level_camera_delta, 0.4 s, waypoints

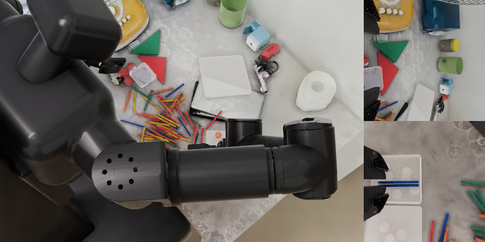R 141 1284 331, 0 100 0, 1 0 100, 10. L -183 1170 678, 69 58 43, 54 -3 -84, 82. Camera 1307, 0 93 36, 100 0 0

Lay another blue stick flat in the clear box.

R498483500500500500499
